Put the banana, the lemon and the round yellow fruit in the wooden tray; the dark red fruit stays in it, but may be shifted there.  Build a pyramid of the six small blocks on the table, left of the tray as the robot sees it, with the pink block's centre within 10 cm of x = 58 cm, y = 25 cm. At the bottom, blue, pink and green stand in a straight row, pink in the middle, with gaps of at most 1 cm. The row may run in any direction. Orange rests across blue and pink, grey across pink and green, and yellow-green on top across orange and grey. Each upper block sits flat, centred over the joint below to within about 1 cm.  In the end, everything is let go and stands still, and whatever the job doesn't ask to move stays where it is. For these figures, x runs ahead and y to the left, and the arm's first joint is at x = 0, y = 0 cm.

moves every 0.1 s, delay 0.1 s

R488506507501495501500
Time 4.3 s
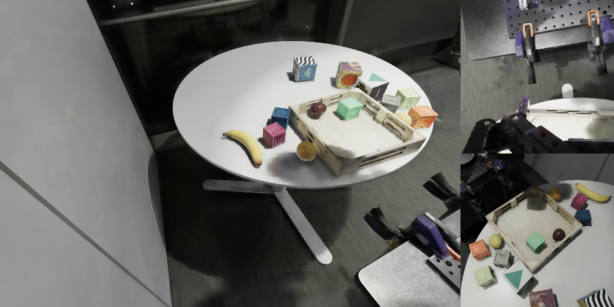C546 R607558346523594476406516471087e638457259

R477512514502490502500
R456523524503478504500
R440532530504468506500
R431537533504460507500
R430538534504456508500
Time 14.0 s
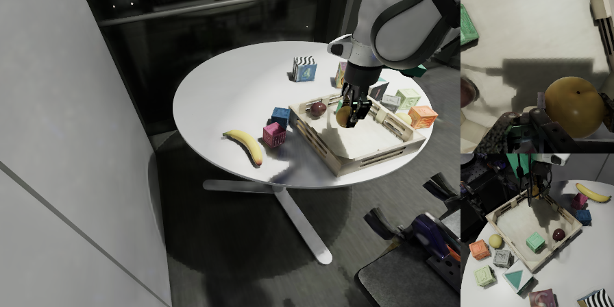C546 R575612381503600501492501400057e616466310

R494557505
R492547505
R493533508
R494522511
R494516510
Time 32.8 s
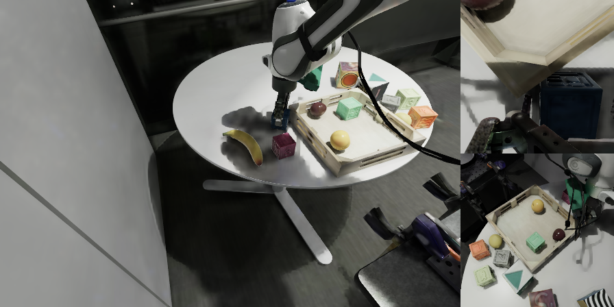C546 R533631413501600499466500406082e594501335

R495506506
R495506506
R495506506
R496506506
R496506505
R497504505
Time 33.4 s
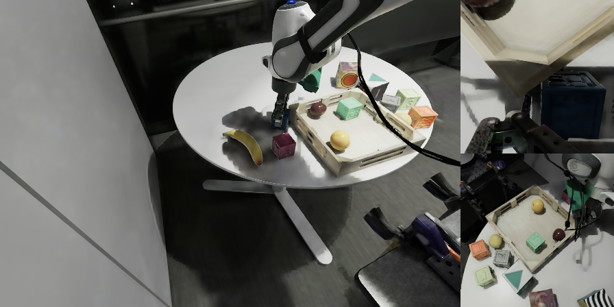C546 R533632413501600500467500406082e594502335

R497503504
R498501502
hold
hold
R501498498
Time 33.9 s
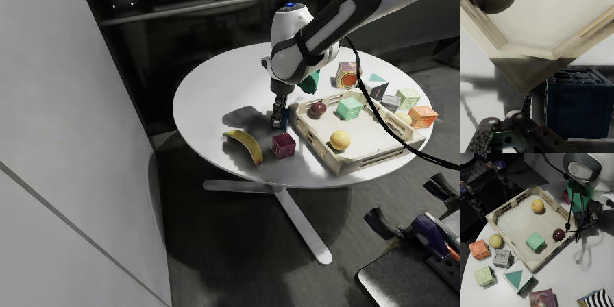C546 R532633415500600501467501406082e593504336

R501498498
R501498498
R501498498
R501498498
R501498498
R501498498
R501498498
R501498498
R501498498
R501498498
R501498498
R501499498
R501499498
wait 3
R501501499500499500460
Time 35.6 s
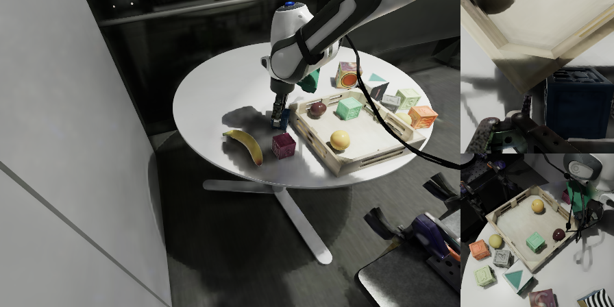C546 R532632415501600500467500406082e594503336

R501500499500500500460
R500500500500500500460
R500500500500500501460
R500500500500500501460
R500501500500500500460
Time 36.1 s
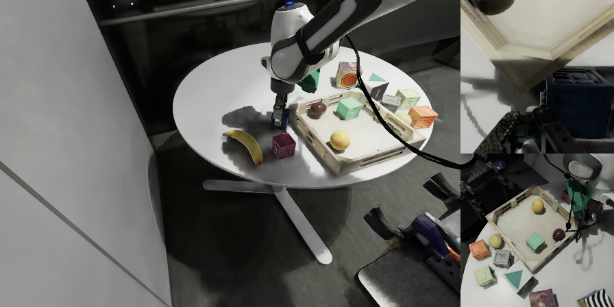C546 R532632414501600500467500406052e594503336

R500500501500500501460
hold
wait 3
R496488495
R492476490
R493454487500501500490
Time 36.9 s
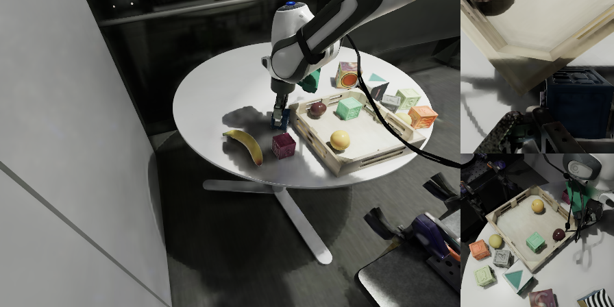C546 R532631414500600500467500406053e595500334

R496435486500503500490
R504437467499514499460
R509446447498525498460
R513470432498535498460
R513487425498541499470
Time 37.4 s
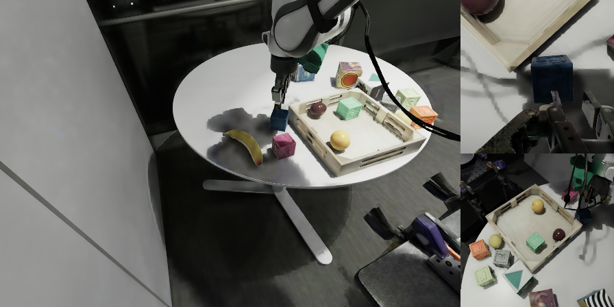C546 R531611404500600501450501413015e597488327

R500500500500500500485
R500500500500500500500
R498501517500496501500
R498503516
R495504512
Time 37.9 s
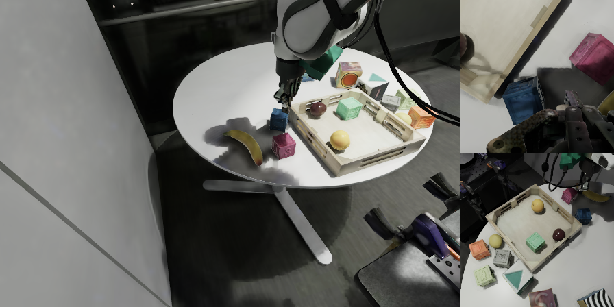C546 R533609396501600501441501419000e599480320

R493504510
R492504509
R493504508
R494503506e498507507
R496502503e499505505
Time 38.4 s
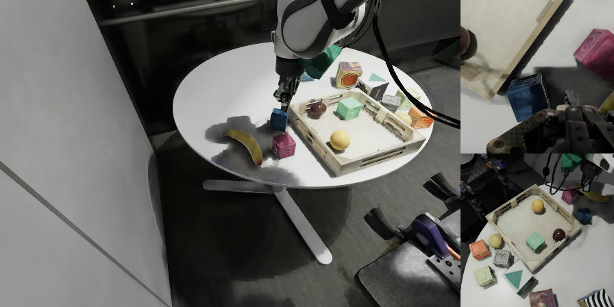C546 R532610398500600501441501419000e598481321

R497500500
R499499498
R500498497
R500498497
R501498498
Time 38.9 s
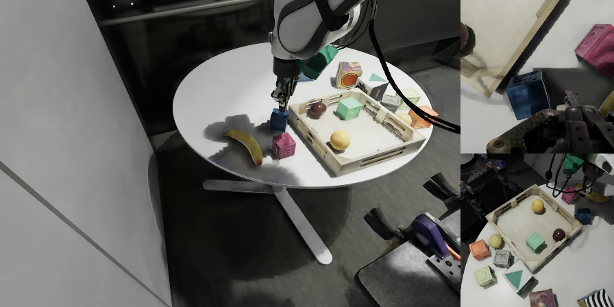C546 R531610398500600500442500419000e598483323

R502498499
R503498500
R504498500
R503498500
R503498499
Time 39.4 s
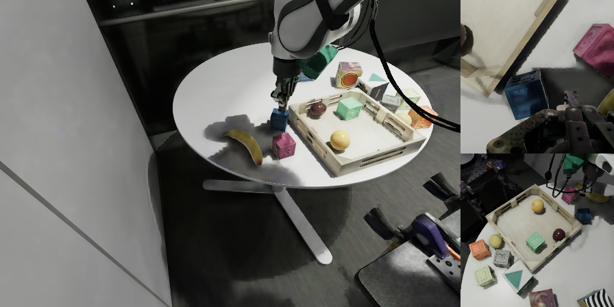C546 R531610399500600500441500419000e598483323

R502498499
R502498498
R502499498
R502499498
R502500498
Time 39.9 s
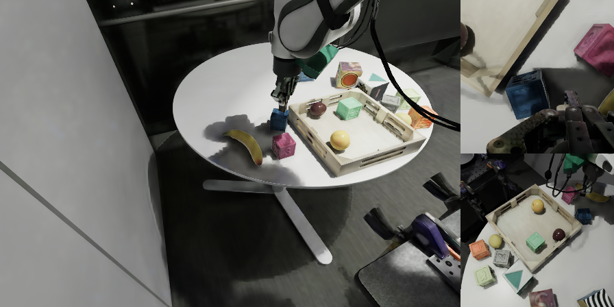C546 R531610399500600500441500419000e598483323

R502500498
hold
hold
hold
hold
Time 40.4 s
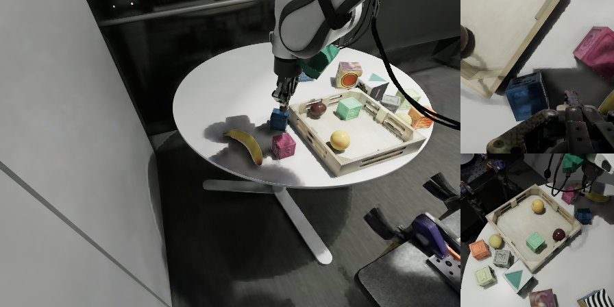C546 R531610398501600500441500419000e598482322

hold
hold
R498503510500497500540
R496505518500494500540
R494509534500485500540
R491515549499478501540
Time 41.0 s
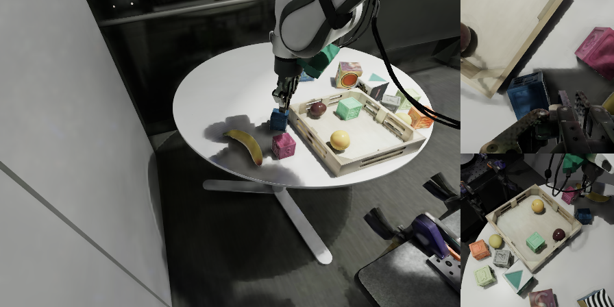C546 R532609400501600501445501417025e599484324

R491520554498476501540
R490524553497477501540
R490522539498484501534
R489517524498491501522
R489512513498495501510
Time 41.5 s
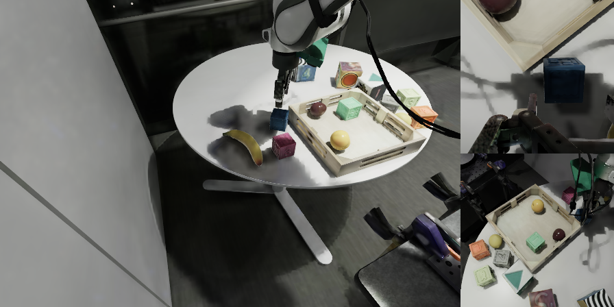C546 R532613414500600501465501406083e598491331

R491507506498496501500
R492504505499497501500
R494505505499497500500
R495505505
R497506504
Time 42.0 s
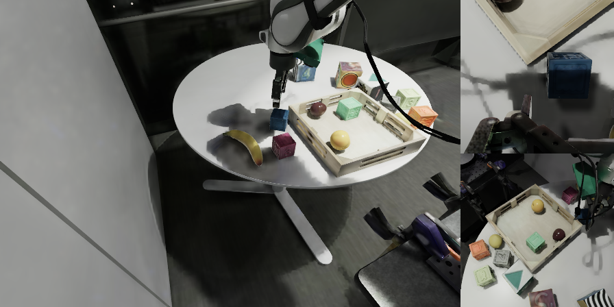C546 R530614415500600500467500405083e597494333

R498505503
R499503502
hold
R500498499
R501497498
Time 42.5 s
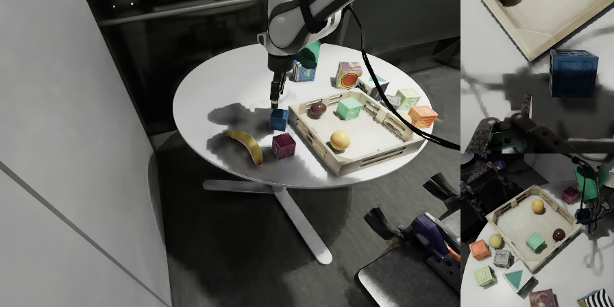C546 R529616416500600500468500405083e597496334

R501497498
R502498498
R502498498
R502498498
R502498498
R502498498
R502498498
R501498498
R501499498
R501500498
R501500498
R501500498
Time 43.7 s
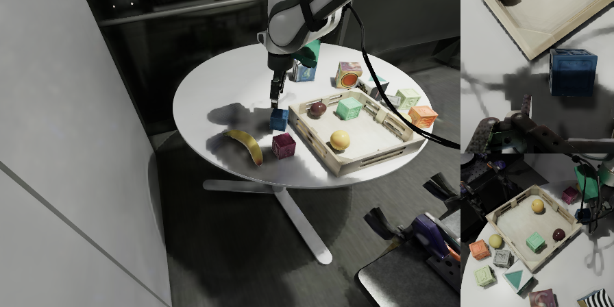C546 R529615416500600499468500405083e597496334

hold
hold
hold
hold
hold
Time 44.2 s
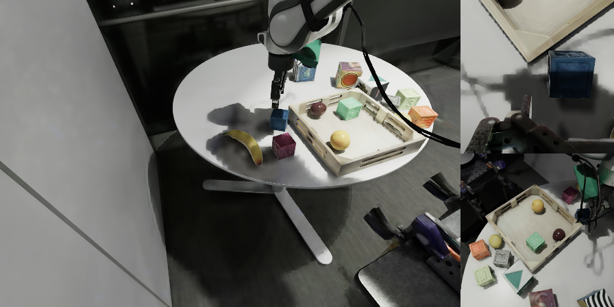C546 R530615416500600499468499405083e597496334

hold
R500510500
R500518499
R499533499
R498545501501501501500
R498548503
R498545504
R500535503
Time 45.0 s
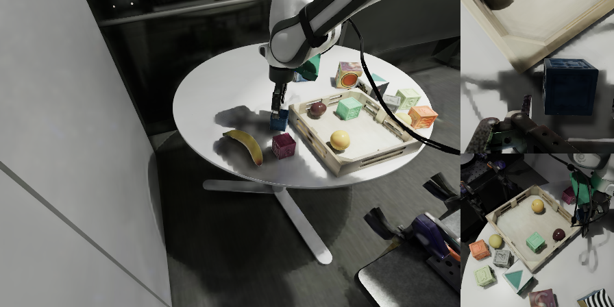C546 R531626413500600498469499405083e596499335

R501525503
R501515505
R501508505
R500506506
R500505506
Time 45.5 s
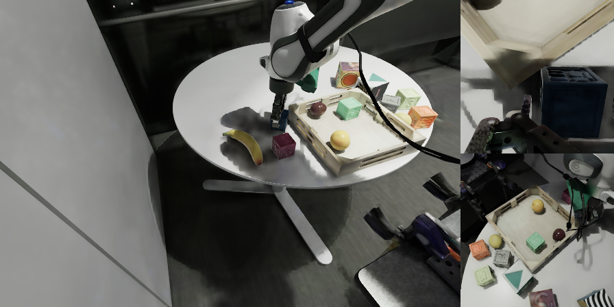C546 R531631412499600499468498405083e595502336

R500505506
R500505506
R500505505
R500505504
R499504503
R498503502
R497501502
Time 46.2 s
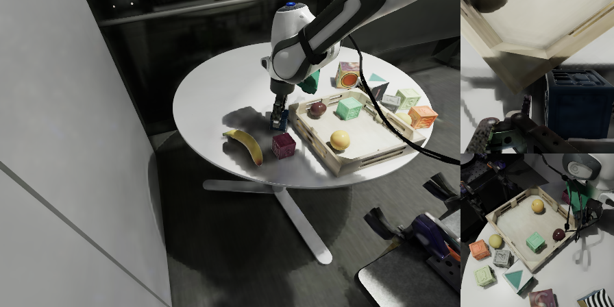C546 R532633413499600499467499406083e595503337

R497500502
R497499502
R499499502
R500500501
hold
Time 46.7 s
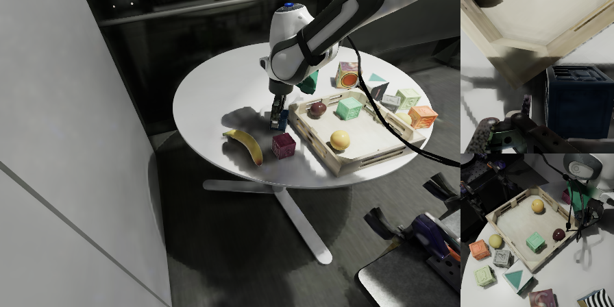C546 R531633414499600500467500405083e595504337

hold
hold
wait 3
R500499499499500500460
R500499499499500500460
R500499499500500500460
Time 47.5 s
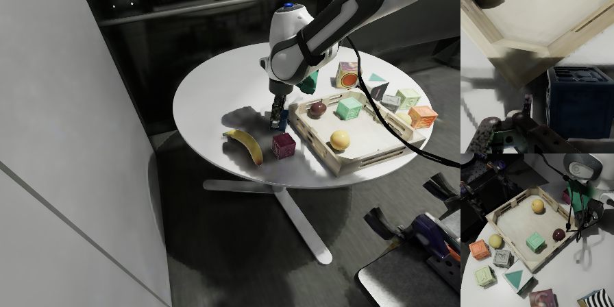C546 R531633414500600500467500405066e595504337

R500500499500500500460
R500500499500500500460
R500500499500500500460
R500500499500500500460
hold
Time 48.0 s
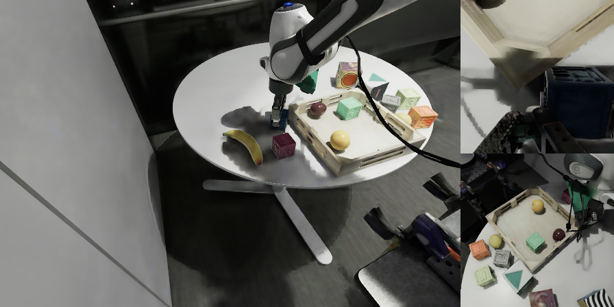C546 R531633414500600500467500405052e595502336

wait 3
R498488494
R497475490
R498452484500502500490
R500431479499504500490
R507431459499516500490
R512439440499527500490
R516460425499536500490
